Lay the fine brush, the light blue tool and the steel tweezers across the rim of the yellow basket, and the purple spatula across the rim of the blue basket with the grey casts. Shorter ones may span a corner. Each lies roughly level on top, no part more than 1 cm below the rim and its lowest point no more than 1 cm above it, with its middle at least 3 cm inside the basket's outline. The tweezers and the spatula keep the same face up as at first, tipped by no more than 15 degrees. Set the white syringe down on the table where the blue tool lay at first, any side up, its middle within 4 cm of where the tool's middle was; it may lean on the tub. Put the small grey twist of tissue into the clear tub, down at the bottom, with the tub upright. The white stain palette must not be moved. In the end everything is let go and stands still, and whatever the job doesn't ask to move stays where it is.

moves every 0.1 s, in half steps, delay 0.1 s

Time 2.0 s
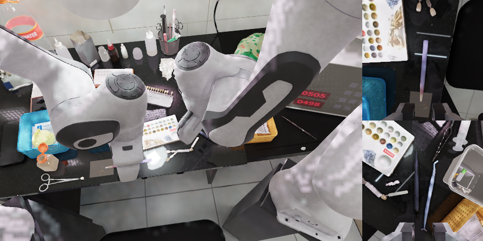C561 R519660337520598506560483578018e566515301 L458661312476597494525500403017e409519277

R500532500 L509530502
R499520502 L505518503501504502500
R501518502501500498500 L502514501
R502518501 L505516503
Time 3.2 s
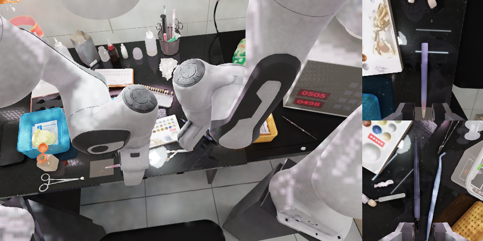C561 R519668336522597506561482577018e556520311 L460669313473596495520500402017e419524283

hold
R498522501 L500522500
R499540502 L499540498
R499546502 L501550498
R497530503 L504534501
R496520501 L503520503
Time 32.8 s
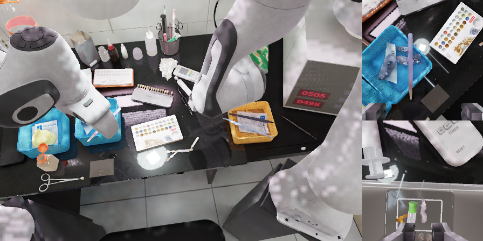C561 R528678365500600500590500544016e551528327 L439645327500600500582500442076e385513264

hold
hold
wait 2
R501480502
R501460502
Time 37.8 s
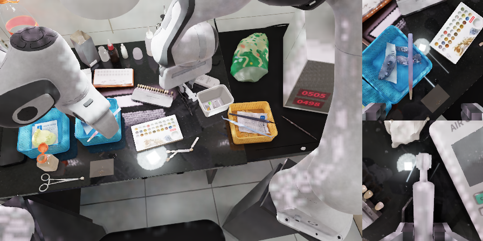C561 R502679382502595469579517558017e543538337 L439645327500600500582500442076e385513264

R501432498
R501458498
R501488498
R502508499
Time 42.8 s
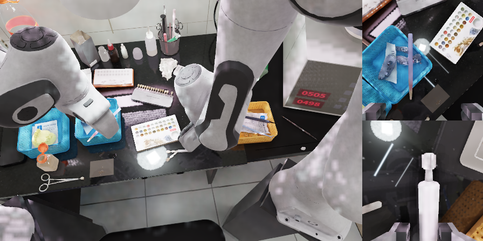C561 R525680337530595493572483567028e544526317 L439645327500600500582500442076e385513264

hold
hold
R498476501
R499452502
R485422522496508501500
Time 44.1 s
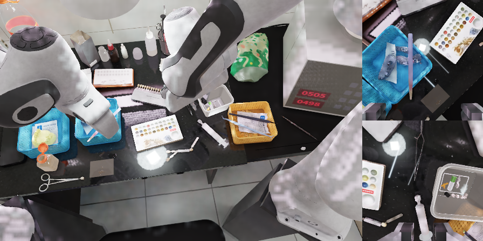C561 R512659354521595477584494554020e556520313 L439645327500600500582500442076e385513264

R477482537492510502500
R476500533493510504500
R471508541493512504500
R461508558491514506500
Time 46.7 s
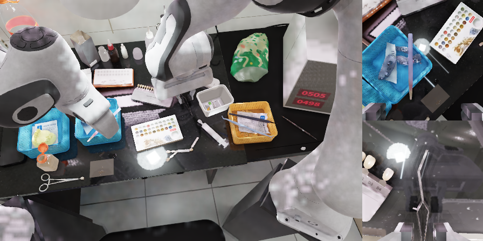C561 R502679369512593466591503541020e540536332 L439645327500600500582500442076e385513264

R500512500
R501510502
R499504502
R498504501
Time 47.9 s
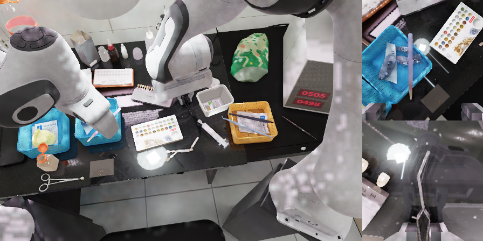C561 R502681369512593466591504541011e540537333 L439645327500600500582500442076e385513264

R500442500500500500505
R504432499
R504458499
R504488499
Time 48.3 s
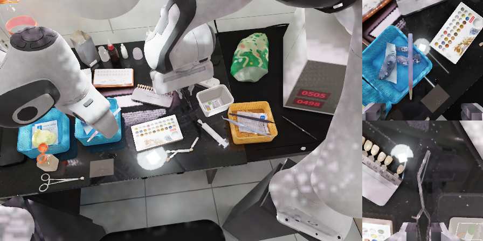C561 R502671370511593466591504541011e544532329 L439645327500600500582500442076e385513264

R502508499
R501504502
hold
hold
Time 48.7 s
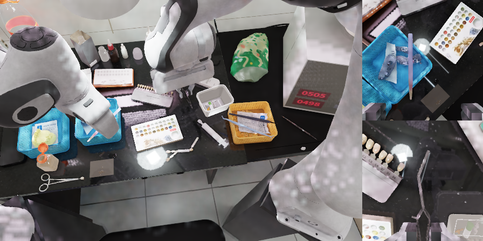C561 R502671369511593466591504541011e545531328 L439645327500600500582500442076e385513264

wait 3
R504478499
R506458498
R533454491500492500500
R558470485499484498500
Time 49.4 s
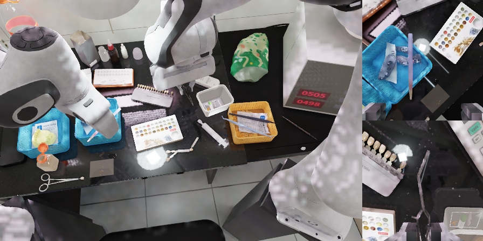C561 R503665369512593466591504542011e547528325 L439645327500600500582500442076e385513264

R566484483500486500500
R560490486501486502500
R564494483501484502500
R568502482502484499500
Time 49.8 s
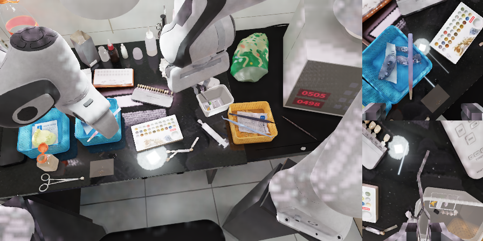C561 R516661366516593467585504552011e554523320 L439645327500600500582500442076e385513264

R566500485502484501500
R566498485500482500500
R566498485500484500500
R564500485502484501500
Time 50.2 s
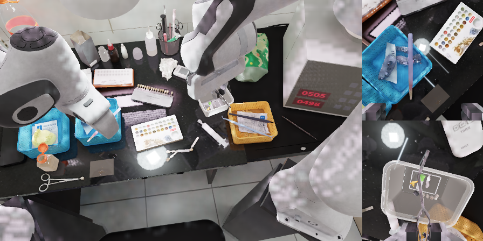C561 R532661362521593470577503564011e561520316 L439645327500600500582500442076e385513264

R566498483502484501500
R566498483501484502500
R566498485501484502500
R567500487500484500500
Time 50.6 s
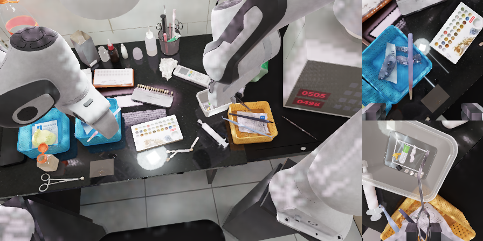C561 R544661359523593472570504571011e567517313 L439645327500600500582500442076e385513264

R566500485502484499500
R559508487502484501500
R550516487501486502500
R543520489500490500500
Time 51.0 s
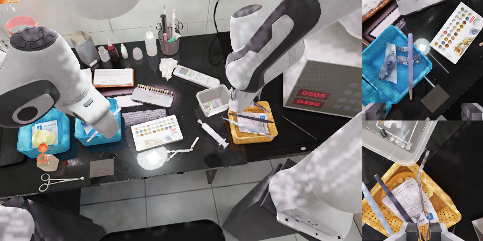C561 R557661356526593475561503579011e572516310 L439645327500600500582500442076e385513264

R532514496500492500500
R520510499
R510516499
R502520501
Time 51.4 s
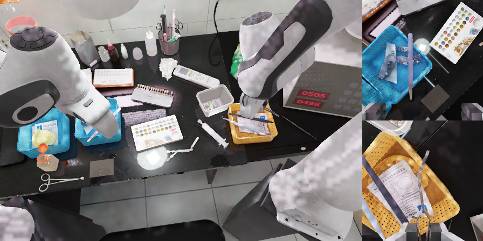C561 R563664354528593476558504582011e573516311 L439645327500600500582500442076e385513264

R500522500
R499514502
R499514502
R499516502
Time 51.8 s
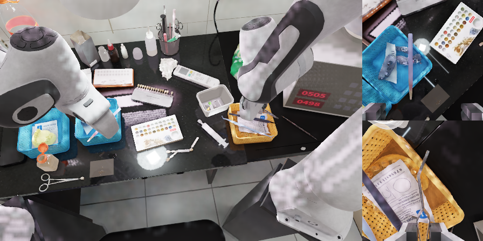C561 R563667354528593476558504582011e570517315 L439645327500600500582500442076e385513264

R499514502
R498508501
R498504501
R498506501501500502514
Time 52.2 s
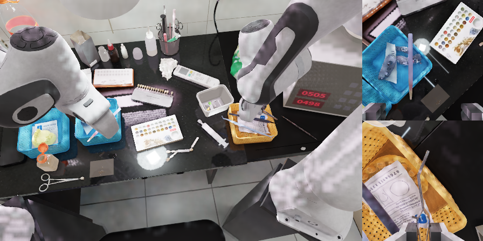C561 R563669354528593476557504582011e569518317 L439645327500600500582500442076e385513264

R498506501501500502509
R500504500500500500506
hold
hold
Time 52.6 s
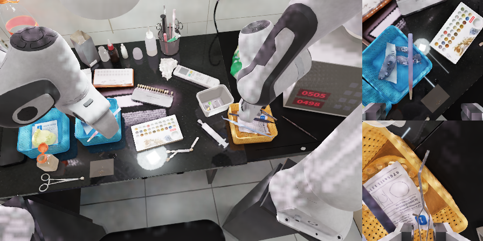C561 R563669354528593477557504582019e569518318 L439645327500600500582500442076e385513264

hold
hold
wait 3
R496478501
R492456500
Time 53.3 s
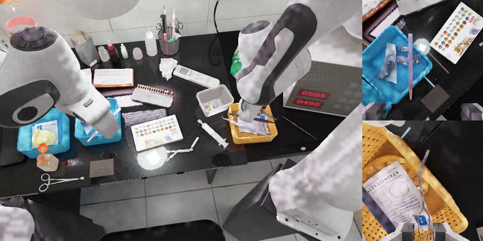C561 R563669354528593477557504582018e570518316 L439645327500600500582500442077e385513264

R476418502502500499500
R461400502504500499500
R451394501503500497540
R453400502501500496540
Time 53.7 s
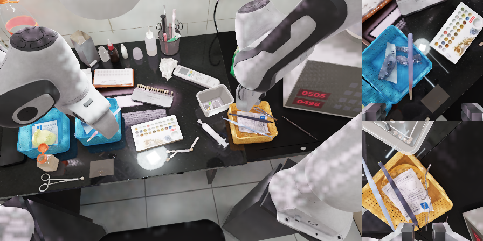C561 R557653356528594479557501582026e579514302 L439645327500600500582500442077e385513264

R473444501499500498540
R493484498500500500523
R505510495500500500512
hold
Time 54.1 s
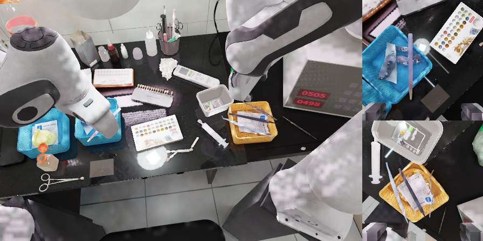C561 R552643356529593480557500582075e584513293 L439645327500600500582500442077e385513264

hold
hold
hold
hold
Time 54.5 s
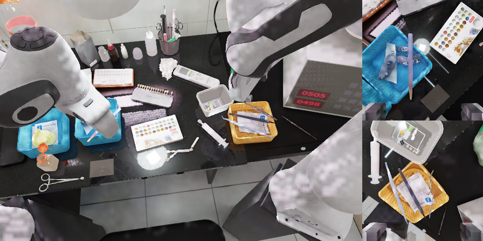C561 R552643356529593480557500582075e584513293 L439645327500600500582500442077e385513264

hold
hold
hold
hold
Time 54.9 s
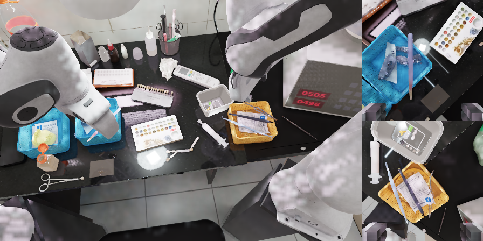C561 R552643356530593480557500582075e584513293 L439645327500600500582500442077e385513264

hold
hold
hold
hold
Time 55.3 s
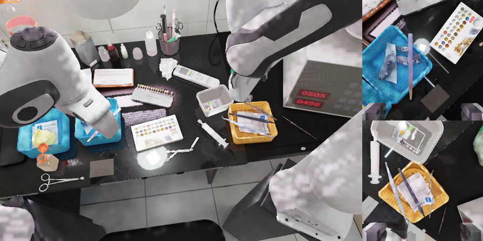C561 R552643356530593480557500582075e584513293 L439645327500600500582500442077e385513264

hold
hold
hold
hold
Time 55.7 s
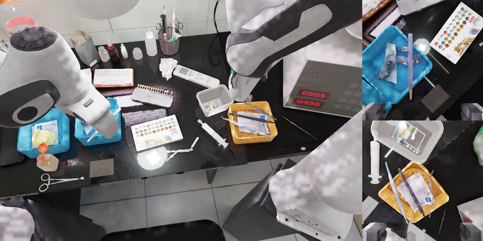C561 R552643356530593480557500582075e584513293 L439645327500600500582500442077e385513264

done
